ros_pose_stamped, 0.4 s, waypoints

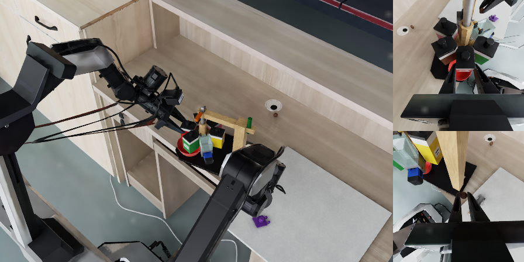R 471 -213 105, 59 60 -54, 70 -71 -2, 14. L 459 28 135, 30 -76 -57, -93 -38 2, 34. Camera -151 -547 1073, 50 43 -75, 65 -76 0
right_pose: {position: {x: 0.4713, y: -0.2131, z: 0.1050}, orientation: {x: -0.814, y: -0.329, z: -0.441, w: 0.188}}
right_gripper: {position: 0.0142}
left_pose: {position: {x: 0.4593, y: 0.0277, z: 0.1349}, orientation: {x: 0.739, y: -0.491, z: 0.378, w: 0.266}}
left_gripper: {position: 0.0338}

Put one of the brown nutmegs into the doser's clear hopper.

right_pose: {position: {x: 0.4189, y: -0.1562, z: 0.1669}, orientation: {x: -0.802, y: -0.368, z: -0.429, w: 0.194}}
right_gripper: {position: 0.0073}
left_pose: {position: {x: 0.4592, y: 0.0273, z: 0.1350}, orientation: {x: 0.737, y: -0.492, z: 0.380, w: 0.267}}
left_gripper: {position: 0.0000}
